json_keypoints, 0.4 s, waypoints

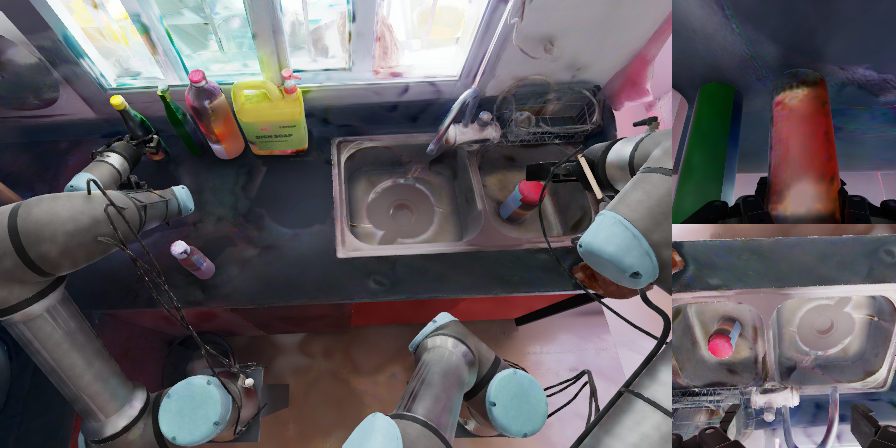R 373 -360 412, 46 2 -89, 1 100 3, 87. L 702 567 128, 88 -6 -47, 7 100 0, 52. Camera 38 22 987, 40 1 -92, -2 -100 -2
{"right": {"points": [318.0, -362.7, 519.1, 372.3, -413.9, 410.9, 373.2, -306.6, 413.8]}, "left": {"points": [596.5, 573.4, 183.8, 704.6, 602.6, 127.6, 699.9, 530.5, 127.5]}}

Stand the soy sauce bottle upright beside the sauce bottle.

{"left": {"points": [612.1, 571.4, 183.5, 718.6, 580.5, 126.6, 716.5, 547.7, 126.8]}}
